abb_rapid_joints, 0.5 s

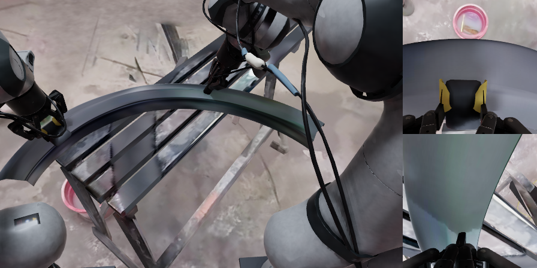R joints -1 6 9 -127 32 128 77, 518 -113 1006, -6 43 -90, -100 -1 6, 0. L joints 23 -29 -17 -160 -20 135 -28, 371 310 1005, 9 -9 -99, 75 -65 13, 51. Camera -132 -25 1602, 62 -7 -78, -7 -100 4
T_ROB_R: MoveAbsJ [-0.8,5.6,9.0,-126.7,32.3,127.9,76.9], vmax, fine, tool0;
T_ROB_R: g_MoveTo 0.0;
T_ROB_L: MoveAbsJ [22.8,-28.6,-16.5,-160.3,-20.1,135.5,-27.5], vmax, fine, tool0;
T_ROB_L: g_MoveTo 51.1;

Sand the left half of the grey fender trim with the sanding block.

T_ROB_R: MoveAbsJ [-0.7,7.1,9.0,-127.5,32.1,128.9,75.9], vmax, fine, tool0;
T_ROB_R: g_MoveTo 0.1;
T_ROB_L: MoveAbsJ [22.7,-29.0,-15.8,-160.7,-20.3,135.5,-27.3], vmax, fine, tool0;
T_ROB_L: g_MoveTo 10.7;
